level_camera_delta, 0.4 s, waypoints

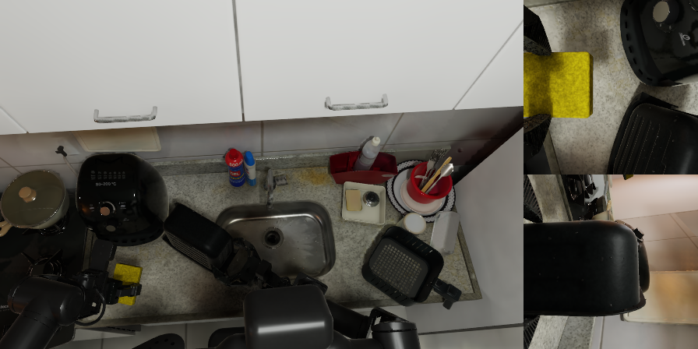R -157 1246 302, -86 5 51, 52 9 85, 95. L -401 1141 177, 4 97 26, 98 1 -19, 65. Camera 1377, 0 91 42, 100 0 0

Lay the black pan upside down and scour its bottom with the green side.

R489502507501500500500 L500500500500500500489
